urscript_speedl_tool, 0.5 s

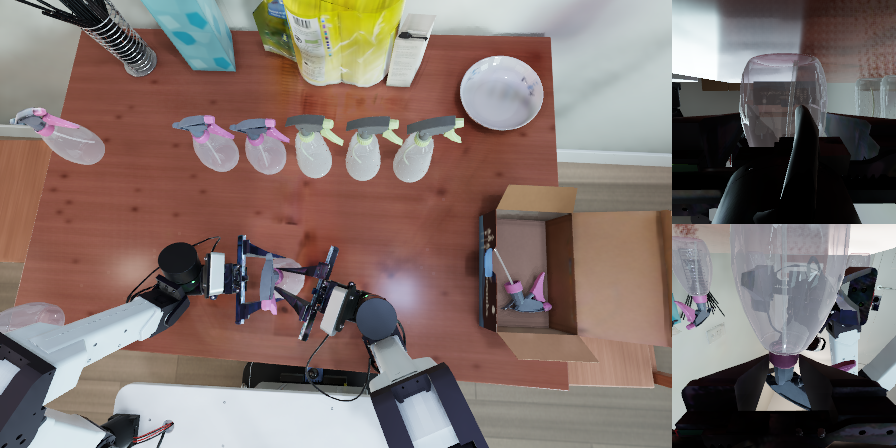R -134 585 13, -94 -6 33, -34 3 -94, 30. L -149 656 15, 97 25 3, -3 0 100, 76. Camera 713, -6 98 19, 100 6 0

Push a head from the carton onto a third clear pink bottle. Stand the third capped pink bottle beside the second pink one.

speedl(in_tool([0.006, -0.001, -0.001, 0.01, 0.02, 0.03]), a=5) # right
rq_move(130) # right
speedl(in_tool([0.000, 0.000, 0.000, -0.01, 0.00, 0.00]), a=5) # left
rq_move(150) # left
